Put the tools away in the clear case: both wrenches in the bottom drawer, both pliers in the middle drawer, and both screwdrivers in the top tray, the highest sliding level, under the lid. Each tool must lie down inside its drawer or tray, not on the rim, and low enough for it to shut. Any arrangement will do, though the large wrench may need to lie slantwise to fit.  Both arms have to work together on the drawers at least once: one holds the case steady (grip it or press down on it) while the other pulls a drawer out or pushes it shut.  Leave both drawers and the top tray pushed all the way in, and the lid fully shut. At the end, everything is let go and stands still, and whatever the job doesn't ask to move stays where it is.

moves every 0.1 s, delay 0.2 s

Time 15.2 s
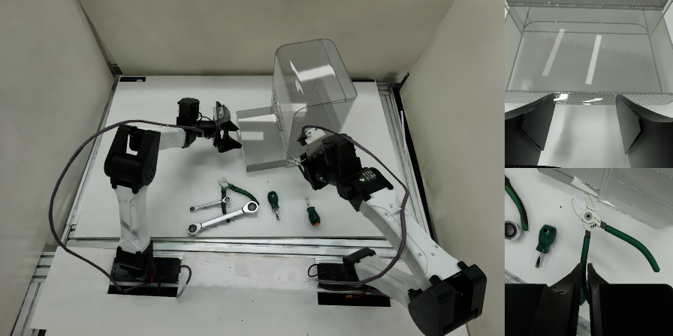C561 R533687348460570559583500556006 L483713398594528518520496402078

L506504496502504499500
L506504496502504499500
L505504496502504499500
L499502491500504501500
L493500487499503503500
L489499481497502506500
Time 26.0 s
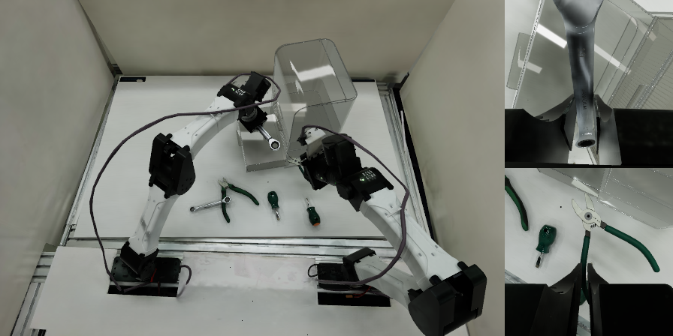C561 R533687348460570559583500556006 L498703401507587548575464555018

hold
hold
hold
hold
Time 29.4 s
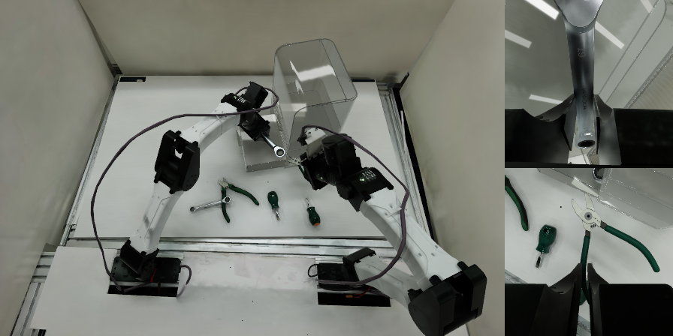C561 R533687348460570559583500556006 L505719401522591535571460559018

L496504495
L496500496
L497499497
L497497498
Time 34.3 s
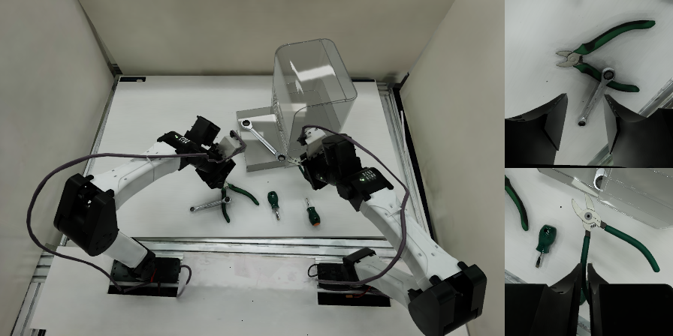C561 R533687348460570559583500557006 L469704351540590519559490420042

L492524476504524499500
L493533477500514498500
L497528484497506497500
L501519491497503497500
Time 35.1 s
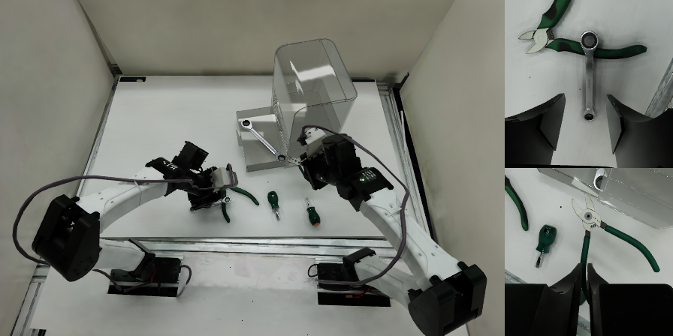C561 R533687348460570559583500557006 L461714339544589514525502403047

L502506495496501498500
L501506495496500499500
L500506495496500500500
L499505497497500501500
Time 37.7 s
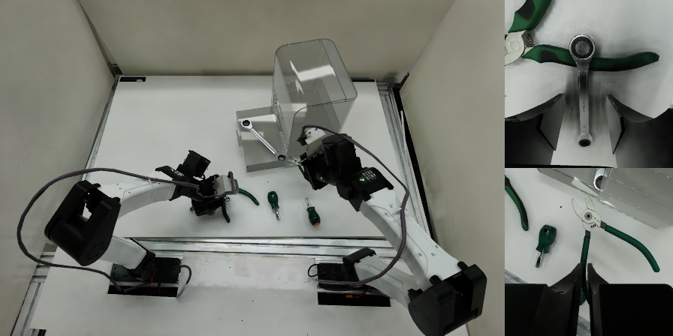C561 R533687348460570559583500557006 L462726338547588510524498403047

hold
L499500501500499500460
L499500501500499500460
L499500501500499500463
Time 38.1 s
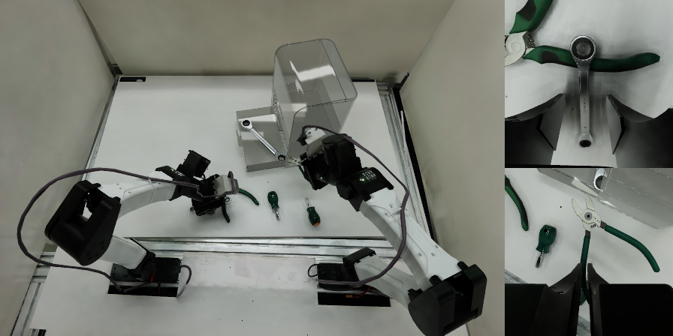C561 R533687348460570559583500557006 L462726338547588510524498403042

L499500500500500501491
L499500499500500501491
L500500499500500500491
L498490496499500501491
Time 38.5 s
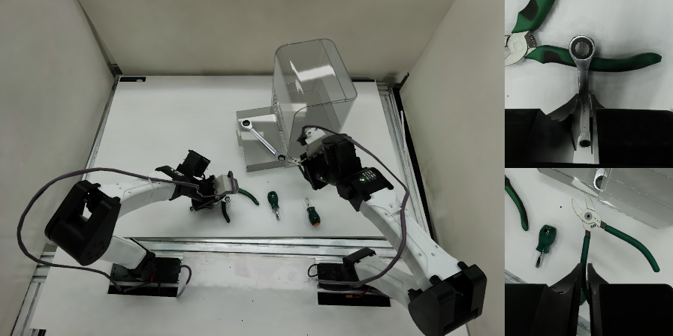C561 R533687348460570559583500557006 L462726338547588510525498403009

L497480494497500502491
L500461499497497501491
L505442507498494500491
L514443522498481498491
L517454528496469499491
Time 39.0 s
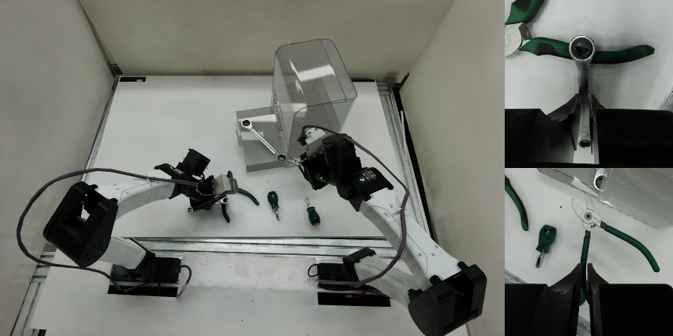C561 R533687348460570559583500557006 L461722337545589508525496403009

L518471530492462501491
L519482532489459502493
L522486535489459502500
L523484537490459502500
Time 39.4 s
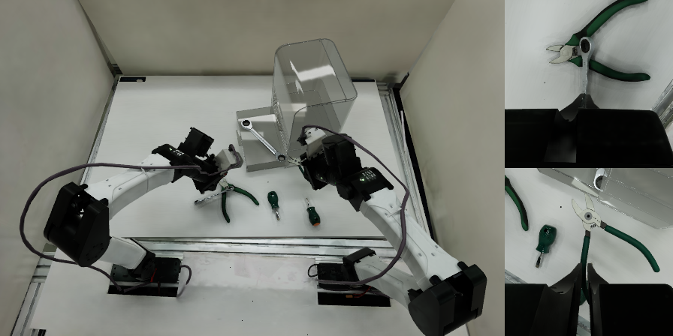C561 R533687348460570559583500557006 L466709348543589518548495413000

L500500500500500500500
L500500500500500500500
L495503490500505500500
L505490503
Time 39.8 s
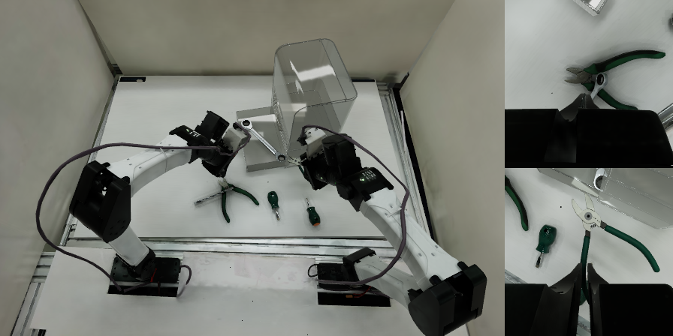C561 R533687348460570559583500557006 L471709356535591522569491428000

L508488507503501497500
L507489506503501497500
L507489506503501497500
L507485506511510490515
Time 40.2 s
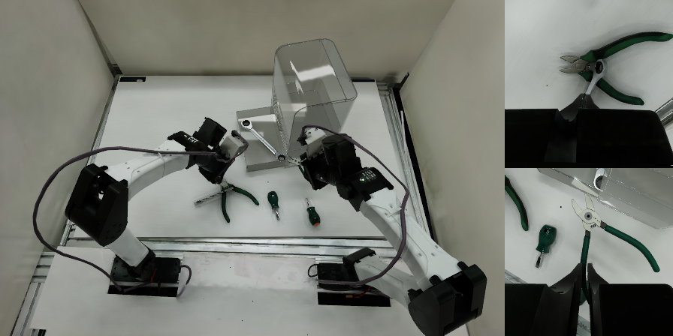C561 R533687348460570559583500557006 L469710353534592520568491427000

L507481504519519484515
L501481495523525480530
L496482487524527479518
L496486488523525480528
L496491491522523482517
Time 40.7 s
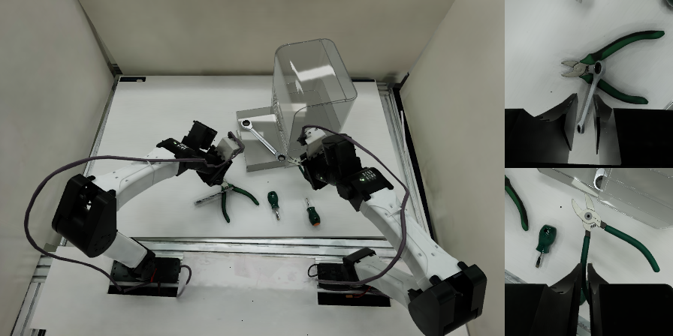C561 R533687348460570559583500557006 L468708353547585525558492419024

L496506490515517487514
L496518488508512492500
L500516491505508495500
L502509495503506496500
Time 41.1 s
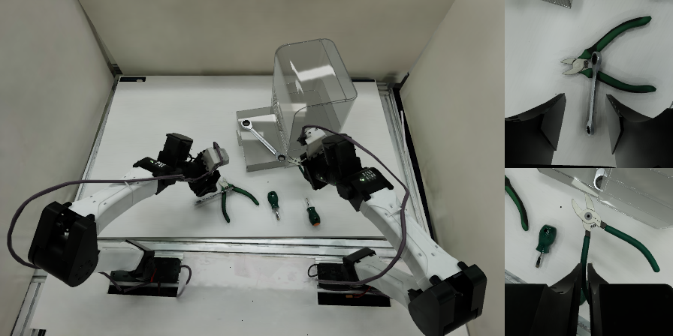C561 R533687348460570559583500557006 L464707349563572529543498410047

L504501499504504497500
L504499499503504497500
L503500497502503498500
L502501496501503498500
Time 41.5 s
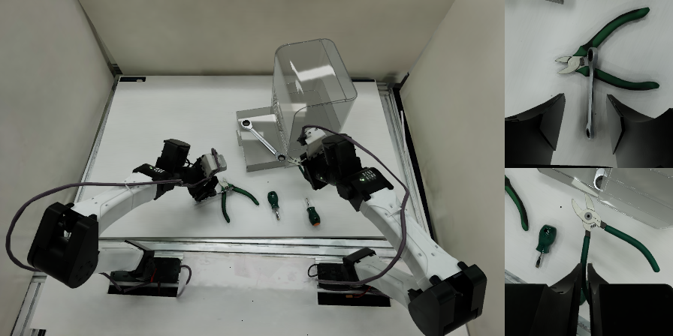C561 R533687348460570559583500557006 L464710348565570528540499408048

L501502496
L501501497
hold
hold
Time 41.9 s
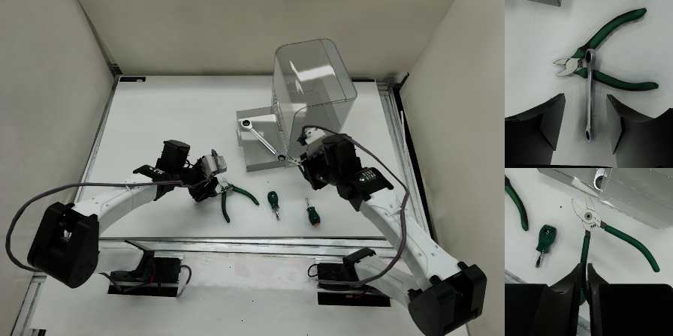C561 R533687348460570559583500557006 L464711348567569527538499408048

hold
hold
hold
hold
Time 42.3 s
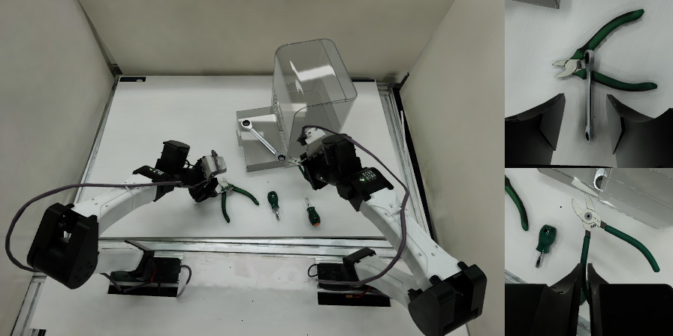C561 R533687348460570559583500557006 L465710348568568527537500407048

hold
L497509498499499502500
L496518497498499503500
L496527498498499503500
L497533501499499503500
L498532502498499503500
L498527502499499502500
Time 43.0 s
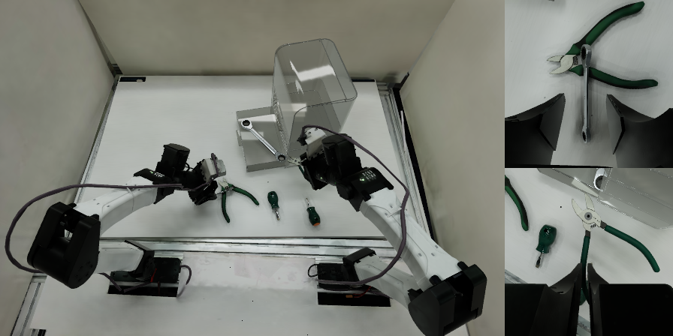C561 R533687348460570559583500557006 L464714346567569526537498407048

L499517504
L499513505
L499512504
L499512503
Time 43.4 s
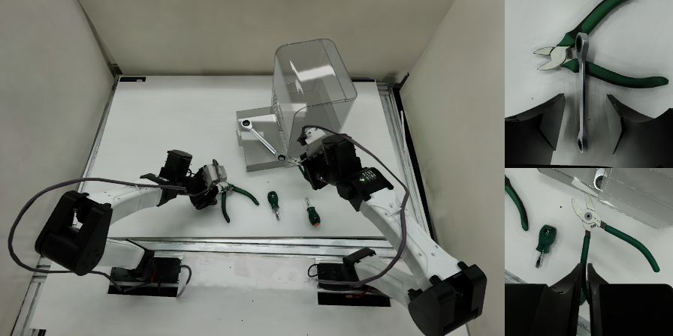C561 R533687348460570559583500557006 L464722345567570525537497407048

L498511502
L498508502
L498507502
L498506502499499503500
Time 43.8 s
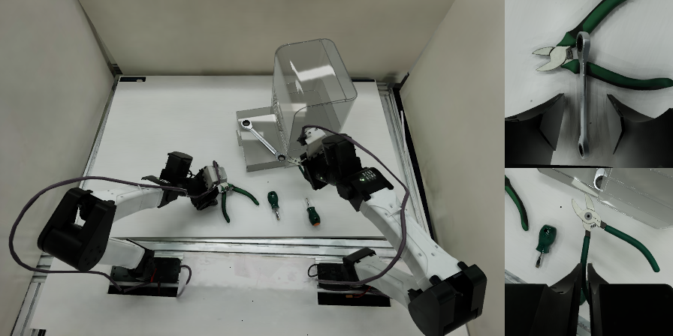C561 R533687348460570559583500557006 L464723345567570525537498407048

L498506501498499503500
L498507501498499503500
L498505501499499502500
L499502502
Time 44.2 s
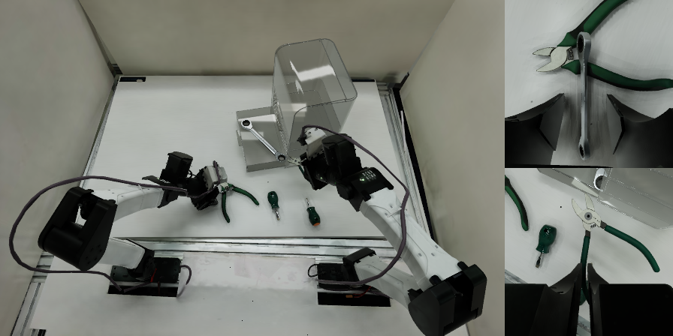C561 R533687348460570559583500557006 L464724346567570525537498407048

L500499502
L500499502
L501498502
L501498501
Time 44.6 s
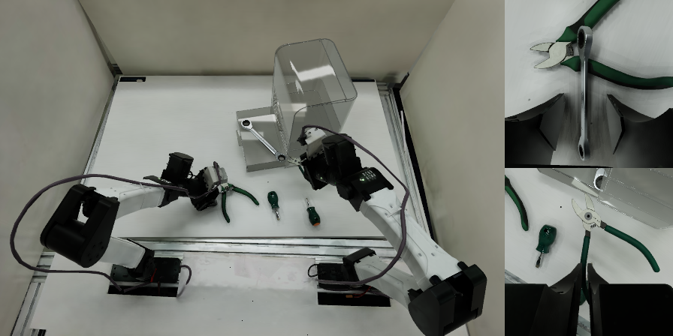C561 R533687348460570559583500557006 L463725345565571525538497408048

L501498501
L501498501
L501498501
L501498501
L501498501
L501498501500500500460
L501498501500500500460
L501498501500500500462
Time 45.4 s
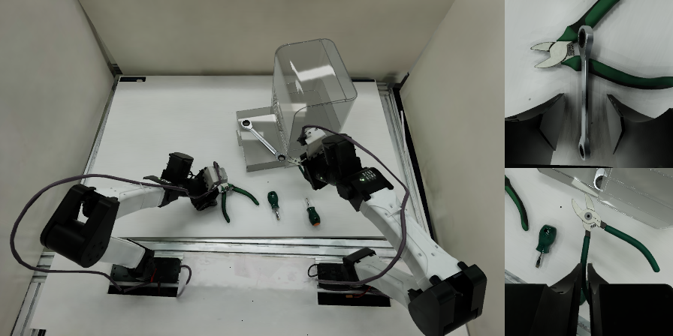C561 R533687348460570559583500557006 L463725346565572525538498408043

L500499501500500500491
L500500500500500500493
L500499500500500500493
L500500500500500500493
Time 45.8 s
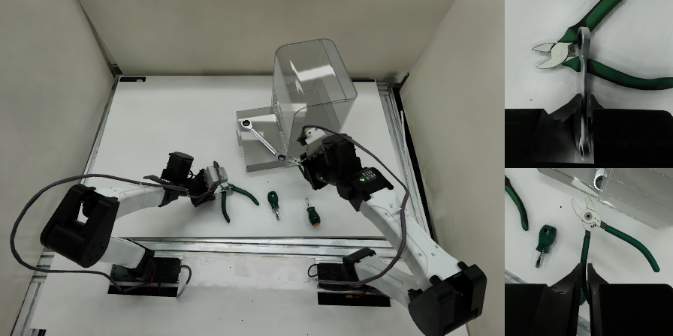C561 R533687348460570559583500557006 L463725346565571526538498408007

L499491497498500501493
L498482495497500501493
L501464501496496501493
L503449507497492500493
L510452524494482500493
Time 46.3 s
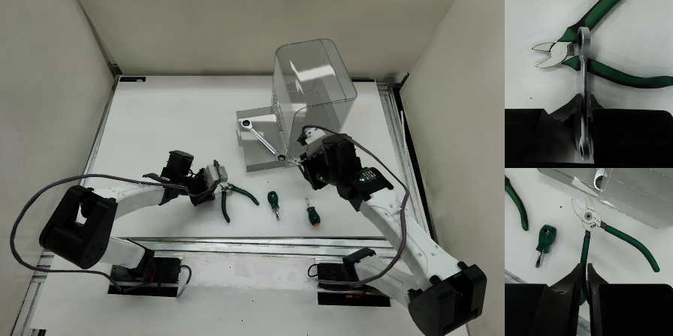C561 R533687348460570559583500557006 L463723346565572524539497408007

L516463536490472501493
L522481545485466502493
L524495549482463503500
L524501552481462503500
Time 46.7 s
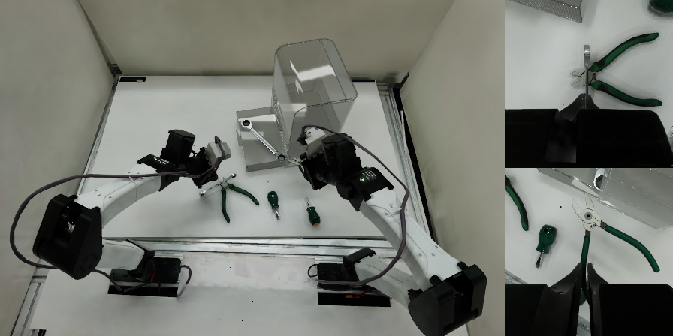C561 R533687348460570559583500557006 L468705357562571534550498413000

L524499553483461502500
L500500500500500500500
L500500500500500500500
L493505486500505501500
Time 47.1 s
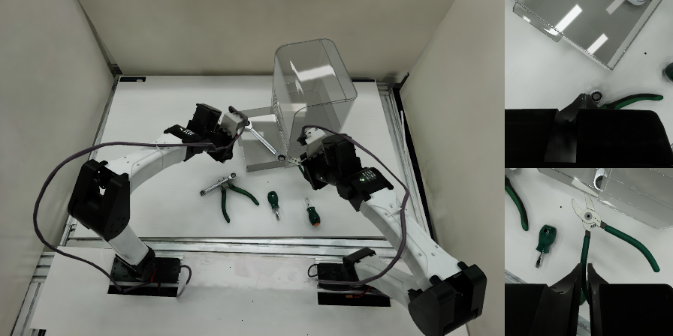C561 R533687348460570559583500557006 L478702372550576540571490431000

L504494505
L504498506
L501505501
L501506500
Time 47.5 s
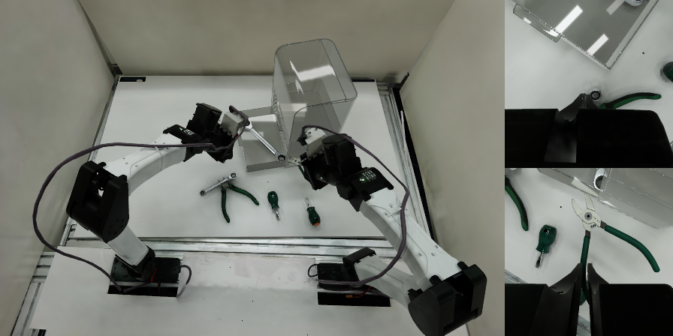C561 R533687348460570559583500557006 L478701372550576541571490430000

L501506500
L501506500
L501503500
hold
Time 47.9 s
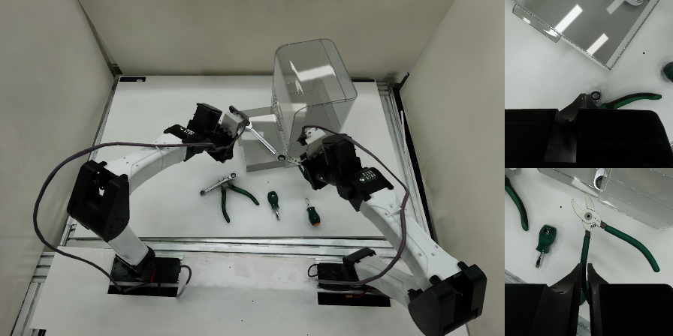C561 R533687348460570559583500557006 L478701372550577540571490430000

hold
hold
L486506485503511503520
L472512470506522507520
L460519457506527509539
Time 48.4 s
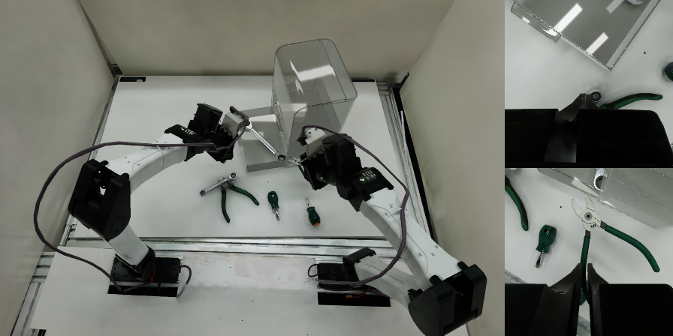C561 R533687348460570559583500557006 L478702372550577540571490430001

L455516453506528509523
L468516464505519505516
L478524471501511502500
L489521481499505501500
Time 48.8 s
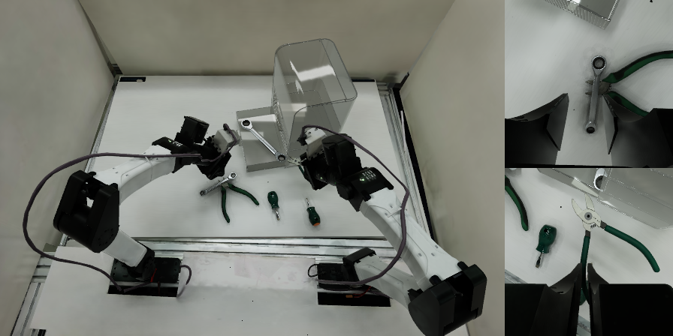C561 R533687348460570559583500557006 L467708362552579533556498417040

L494512490
L498501498
L499499499
L498500497
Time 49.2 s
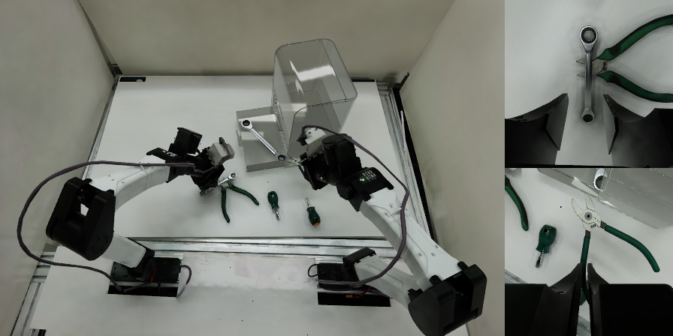C561 R533687348460570559583500557006 L463714357552580529550498414040

L497500496
L497501495
L497500496
L498498498
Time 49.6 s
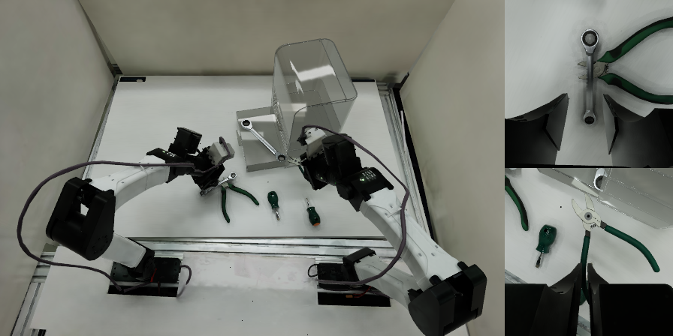C561 R533687348460570559583500557006 L463714357553580529550499413040

L500498499
hold
hold
hold
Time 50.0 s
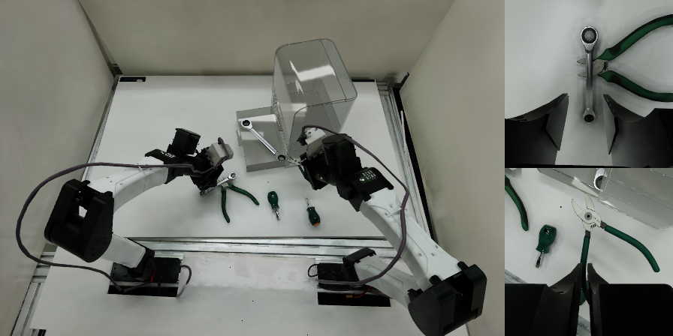C561 R533687348460570559583500557006 L463713356553579529550499413040

L498510497
L497520496500500501500
L497529496
L499531499500500501500
L501525504
L501521505500500501500
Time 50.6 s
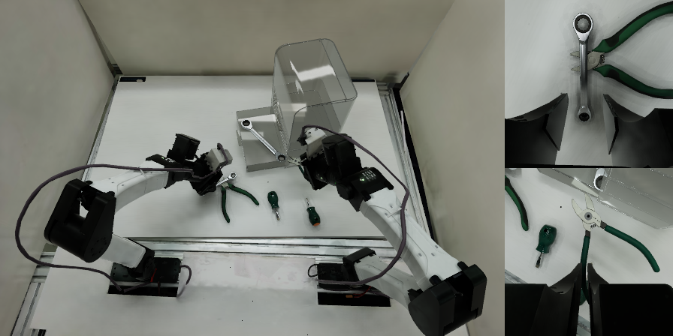C561 R533687348460570559583500557006 L462718354553580528550498413040

L501516504
L501514504
L501513503
L500511502
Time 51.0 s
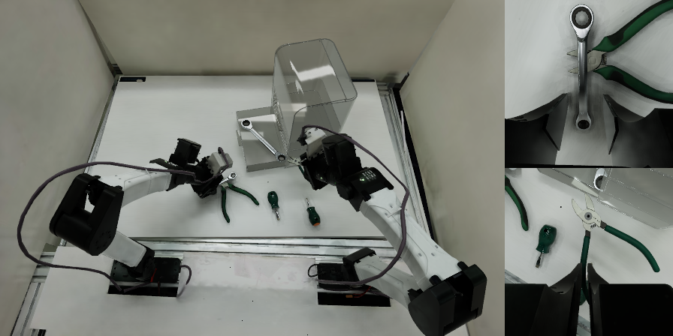C561 R533687348460570559583500557006 L462723354553580528550498413040

L500509502
L500507502
L500508501
L500508501
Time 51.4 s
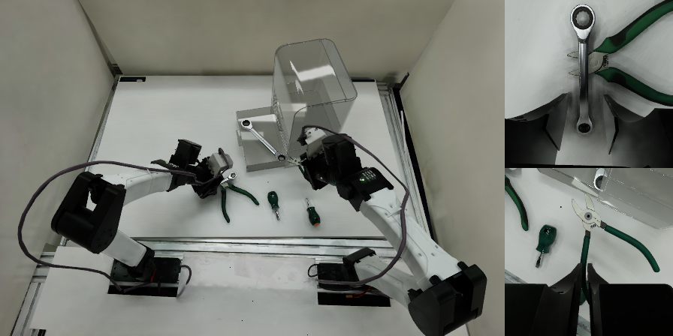C561 R533687348460570559583500557006 L462724354553580528550498413040

L500507500
L499504500
hold
hold
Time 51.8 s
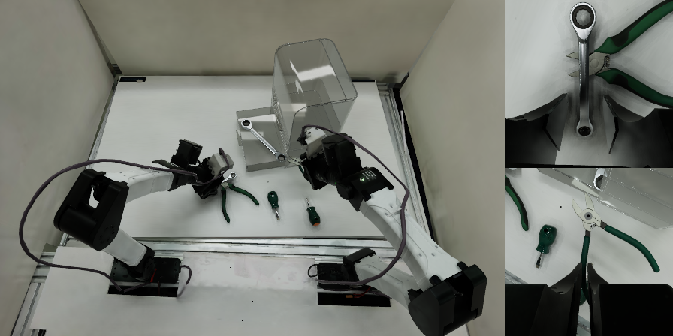C561 R533687348460570559583500557006 L462726354553580528550497413040

hold
L499500501500500501468
L499501500500500501468
L499500500500500501476
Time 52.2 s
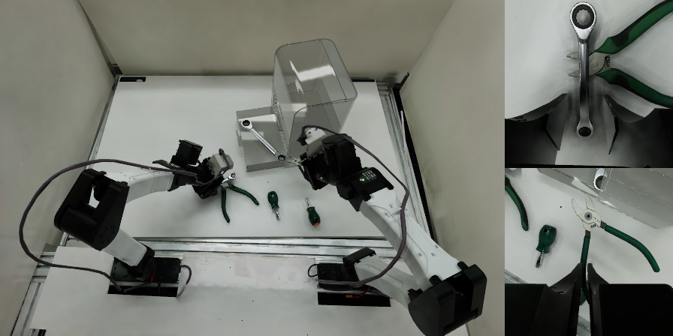C561 R533687348460570559583500557006 L462726354553580528550498413036

L500500500
hold
hold
L499500501500500500490
L499500500500500500490
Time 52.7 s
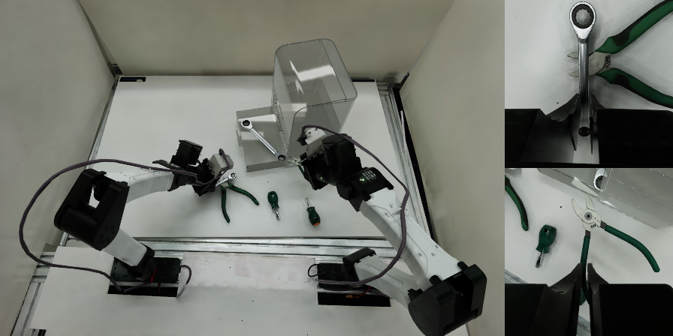C561 R533687348460570559583500557006 L462726354552581528549498413009

L500500500500500500491
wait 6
L500496500
L500491500
L500487500
L500482500
L500483501
